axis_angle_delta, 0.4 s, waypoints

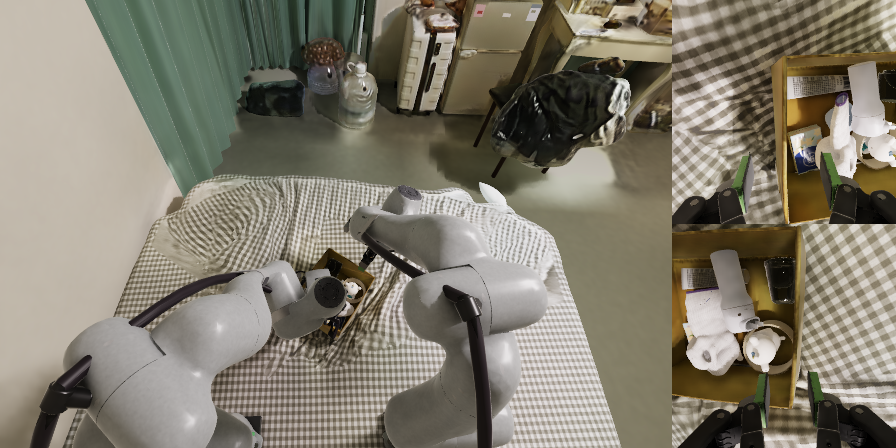R 488 -143 131, -9 29 -95, 85 -48 -23, 37. L 322 17 140, 24 12 -96, 81 -57 13, 62. Camera -90 -16 1215, 56 -3 -83, -3 -100 1

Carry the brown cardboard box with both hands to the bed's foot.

right position: 1.7 2.4 0.2; rotation: 0.70 -0.16 -0.70 1.3; gripper: 3.7
left position: -0.2 -1.0 0.3; rotation: -0.94 0.35 -0.08 1.5
